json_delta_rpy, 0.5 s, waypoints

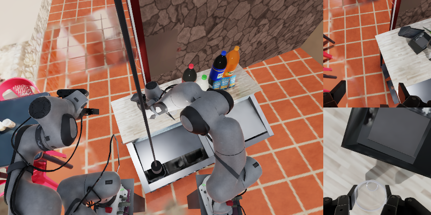R 511 33 29, 0 -1 -100, 82 -57 0, 50. L 345 361 391, 45 1 -89, -2 -100 -2, 88. Camera -99 -12 1135, 52 -1 -85, -5 -100 -2

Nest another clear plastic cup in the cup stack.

{"right": {"position": {"x": 0.2, "y": -7.9, "z": 68.1}, "rotation": {"roll": 0.0, "pitch": 0.1, "yaw": -0.1}}, "left": {"position": {"x": 0.0, "y": -0.1, "z": 0.0}}}
